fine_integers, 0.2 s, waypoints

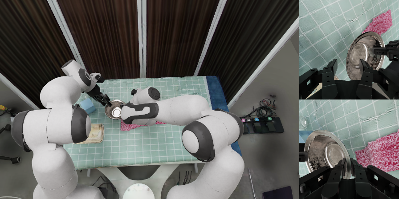R 482 118 112, 7 50 -86, -12 -85 -51, 9. L 517 235 136, -19 -48 -86, -32 -80 51, 45. Camera -17 -49 1189, 49 2 -87, 8 -100 2
48231,11799,11245,-26030,1883,-497,888,51660,23531,13608,25640,-4962,-1303,4548

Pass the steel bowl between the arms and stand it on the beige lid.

48227,11786,11248,-26032,1874,-486,36,51549,23037,12722,25632,-4971,-1296,4557
